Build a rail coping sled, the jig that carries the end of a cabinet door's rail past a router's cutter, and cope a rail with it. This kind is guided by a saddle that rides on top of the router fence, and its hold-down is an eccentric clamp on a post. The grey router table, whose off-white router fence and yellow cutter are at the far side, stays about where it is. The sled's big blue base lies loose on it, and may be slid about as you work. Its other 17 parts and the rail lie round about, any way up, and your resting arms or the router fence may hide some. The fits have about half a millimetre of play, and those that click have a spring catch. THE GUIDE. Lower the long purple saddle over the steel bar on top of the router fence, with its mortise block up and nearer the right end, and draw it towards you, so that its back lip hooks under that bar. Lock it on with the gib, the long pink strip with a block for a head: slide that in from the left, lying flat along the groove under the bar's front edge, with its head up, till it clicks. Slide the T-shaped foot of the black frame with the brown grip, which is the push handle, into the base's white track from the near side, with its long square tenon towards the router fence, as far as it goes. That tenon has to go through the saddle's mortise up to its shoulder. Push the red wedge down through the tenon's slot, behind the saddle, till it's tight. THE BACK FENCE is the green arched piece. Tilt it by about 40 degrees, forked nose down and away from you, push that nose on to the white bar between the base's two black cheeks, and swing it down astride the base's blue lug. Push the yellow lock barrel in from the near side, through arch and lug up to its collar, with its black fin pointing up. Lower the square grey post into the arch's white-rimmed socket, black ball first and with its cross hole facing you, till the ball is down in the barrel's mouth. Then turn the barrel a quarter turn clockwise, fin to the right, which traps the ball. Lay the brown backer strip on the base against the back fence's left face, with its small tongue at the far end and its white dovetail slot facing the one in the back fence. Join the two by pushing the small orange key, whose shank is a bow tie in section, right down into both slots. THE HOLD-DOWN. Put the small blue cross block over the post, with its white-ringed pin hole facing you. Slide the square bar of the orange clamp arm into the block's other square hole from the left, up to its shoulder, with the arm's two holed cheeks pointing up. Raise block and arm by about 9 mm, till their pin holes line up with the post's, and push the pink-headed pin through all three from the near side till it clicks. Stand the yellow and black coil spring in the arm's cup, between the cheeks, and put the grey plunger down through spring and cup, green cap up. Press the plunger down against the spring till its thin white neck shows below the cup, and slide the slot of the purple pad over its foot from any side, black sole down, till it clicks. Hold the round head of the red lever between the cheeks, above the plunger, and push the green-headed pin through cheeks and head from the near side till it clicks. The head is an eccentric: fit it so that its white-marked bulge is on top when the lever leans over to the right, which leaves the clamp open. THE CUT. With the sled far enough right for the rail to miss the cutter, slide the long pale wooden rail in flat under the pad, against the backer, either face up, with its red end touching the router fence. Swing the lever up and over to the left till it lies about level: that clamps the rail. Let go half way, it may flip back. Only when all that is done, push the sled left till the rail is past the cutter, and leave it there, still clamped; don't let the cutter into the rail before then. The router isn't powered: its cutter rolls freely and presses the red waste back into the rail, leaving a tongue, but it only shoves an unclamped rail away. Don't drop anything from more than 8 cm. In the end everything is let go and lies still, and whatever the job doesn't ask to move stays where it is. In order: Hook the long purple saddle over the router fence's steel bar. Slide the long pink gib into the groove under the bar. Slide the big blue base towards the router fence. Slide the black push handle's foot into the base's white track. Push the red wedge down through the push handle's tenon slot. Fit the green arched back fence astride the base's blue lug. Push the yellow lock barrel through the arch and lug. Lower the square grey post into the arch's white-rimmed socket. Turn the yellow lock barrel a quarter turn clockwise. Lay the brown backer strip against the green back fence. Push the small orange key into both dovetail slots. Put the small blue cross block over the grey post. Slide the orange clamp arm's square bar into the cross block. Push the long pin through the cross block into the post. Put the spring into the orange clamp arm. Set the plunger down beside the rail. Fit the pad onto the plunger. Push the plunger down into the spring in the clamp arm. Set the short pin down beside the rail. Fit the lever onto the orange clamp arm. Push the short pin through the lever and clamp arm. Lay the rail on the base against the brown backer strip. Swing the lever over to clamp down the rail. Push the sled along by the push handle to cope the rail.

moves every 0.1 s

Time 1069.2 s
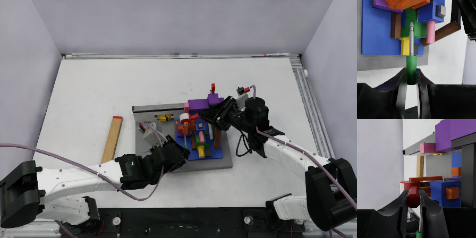C558 R520695373429530563538592499016 L506704342540553575573432510013

L509479505503500494490
L509479505503500494490
L509479505503500494490
L509479505503500494490
L509479505503500494490
L509481505503500494490
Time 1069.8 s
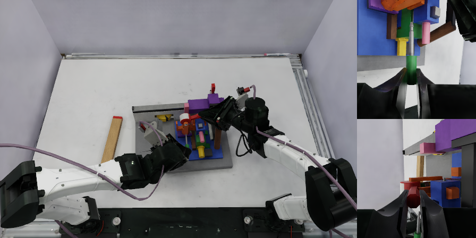C558 R520695373429530563538592499016 L507701342541551575571430509013

L506486504502500496490
L502493502
L500497501
L500498501
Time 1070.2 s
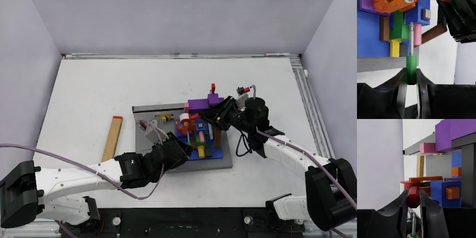C558 R520695373429530563538592499016 L508699343542549576569428508013

L500498501
L500498501
L500498501
L500498501
L500498500
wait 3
L500500502
L499501505
L499500506
L499501507
L499502507
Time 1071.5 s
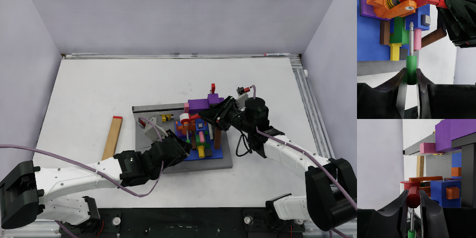C558 R520695373429530563538592499016 L507699345542549576569428509013

L500502505
L500503505
L500505505
L500505506
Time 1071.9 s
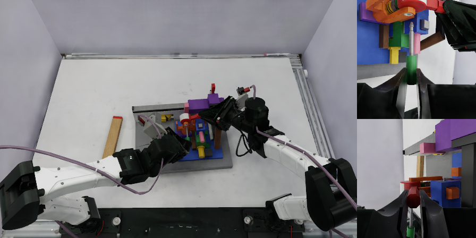C558 R520695373429530563538592499016 L507698347542549577569428508013

L499506506
L500506503
L501505500
L501505499
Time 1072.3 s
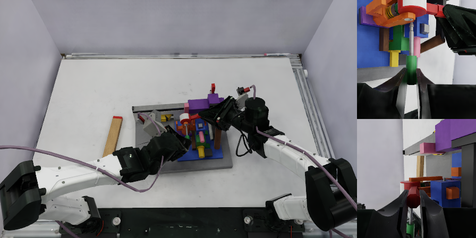C558 R520695373429530563538592499016 L507698348542549577568427508013

L500506499
L500506499
L500506499
L500506499
L500506499
L500506499
L499506499
L499505499
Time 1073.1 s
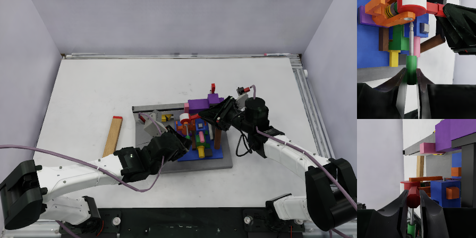C558 R520695373429530563538592499016 L507699349543549576568428508013

L499504499
L498504499
L498505499
L498504499
L498504499
L498505499
L498505499
L498505499
L498505499
L498505499
L498505499
L498505499
L498504499
L499502499
hold
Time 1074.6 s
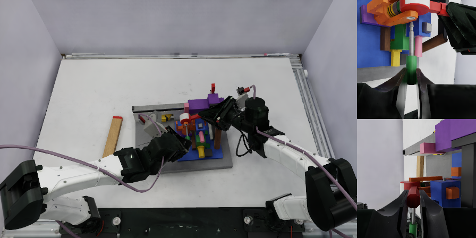C558 R520695373429530563538592499016 L507700348542549576569428508013

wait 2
R499500500 L500501500502498500490
R498499500 L500502501503497500490
R497499500 L500502502504496500490
R497499501 L499501503504495500490
R498499501 L500498502504496500490
